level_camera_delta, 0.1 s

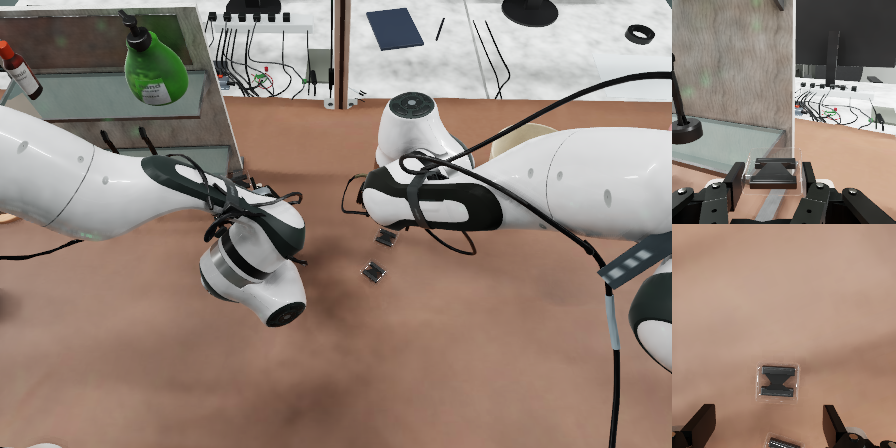R 121 805 507, 1 100 4, 92 1 -39, 88. L -203 735 551, -36 22 91, 93 0 36, 52. Camera 887, 0 85 53, 100 -1 0

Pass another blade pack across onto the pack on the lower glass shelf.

R506528510498504501499 L450492521502491501459
